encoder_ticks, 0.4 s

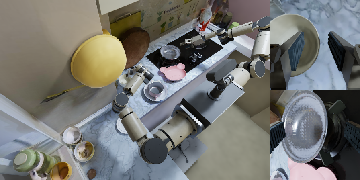R joints 37 38 106 99 17 7 -30, 513 -415 153, 62 39 -68, -25 -72 -64, 75. L joints -14 94 9 -66 -81 70 -47, 569 130 84, 48 -12 -87, -43 -90 -11, 33. Camera -67 571 1070, 43 -33 -84, -61 -79 0
2472,2477,3258,3171,2237,2126,1708,75,1893,3121,2146,1294,1126,2848,1512,33

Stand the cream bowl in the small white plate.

2472,2477,3258,3171,2237,2126,1708,75,1922,3115,2163,1276,1154,2827,1490,32
